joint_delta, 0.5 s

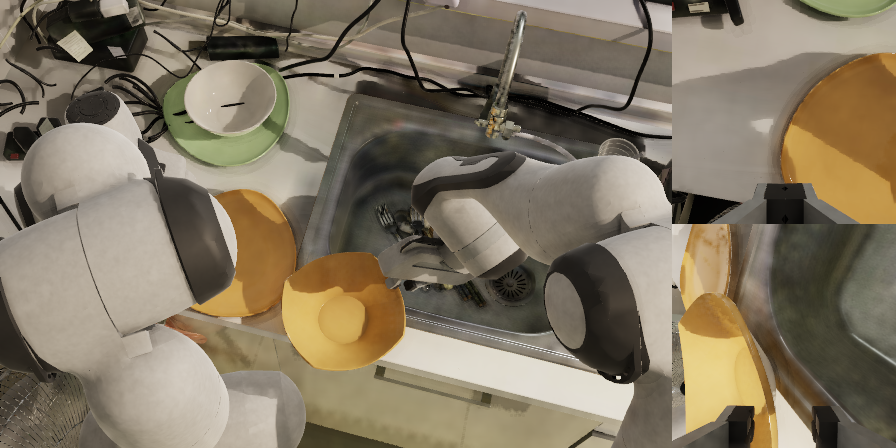R joints 17 22 14 -136 62 136 -11, 350 59 265, -37 58 -73, 38 -62 -68, 32. L joints 25 -4 11 -155 1 151 69, 331 485 343, 0 -1 -100, 18 -98 0, 0. Camera -144 44 1415, 44 11 -89, 25 -97 0

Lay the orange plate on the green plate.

R559458499558395542703513
